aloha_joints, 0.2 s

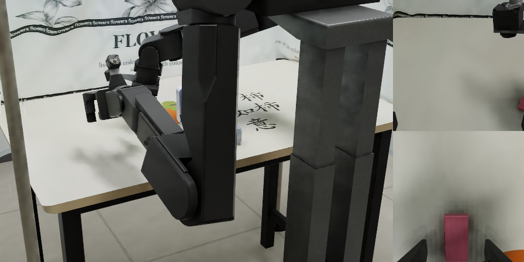R joints -66 -8 100 -61 -76 -12 62, 433 170 29, 8 16 -98, 88 -47 -1, 45. L joints -16 -10 8 118 11 -1 -34, 365 281 99, 93 3 -36, 3 -100 -2, 99. Camera -872 683 601, 81 -42 -41, -46 -89 0
[-0.287, -0.180, 0.137, 2.067, 0.199, -0.011, -0.588, 0.99, -1.158, -0.146, 1.753, -1.070, -1.327, -0.207, 1.090, 0.45]

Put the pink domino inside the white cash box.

[-0.287, -0.180, 0.137, 2.067, 0.199, -0.011, -0.588, 0.99, -1.147, -0.152, 1.767, -1.052, -1.319, -0.200, 1.085, 0.46]
